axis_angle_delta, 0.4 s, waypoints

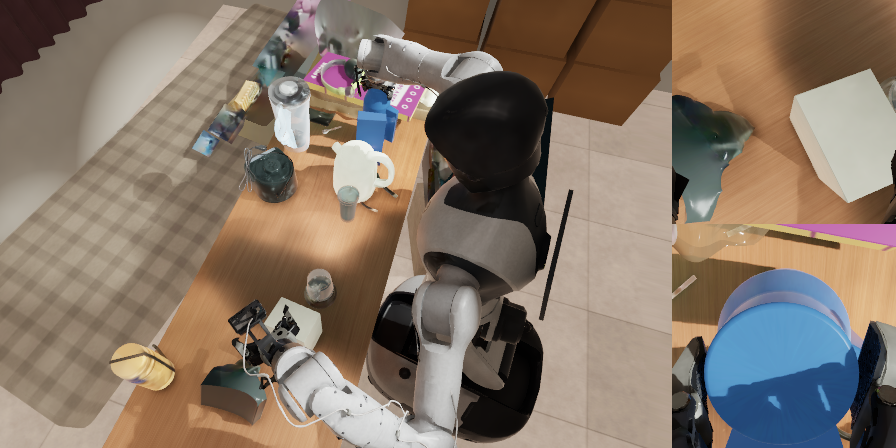R 444 -417 241, 10 -47 -88, -98 -21 0, 83. L 355 449 278, 73 -30 -61, -38 -93 0, 120. Camera 89 596 1165, 23 -45 -86, -89 -45 0

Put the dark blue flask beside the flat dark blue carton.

right position: -0.1 0.0 -0.2; rotation: -0.05 0.84 -0.53 0.3; gripper: 5.8
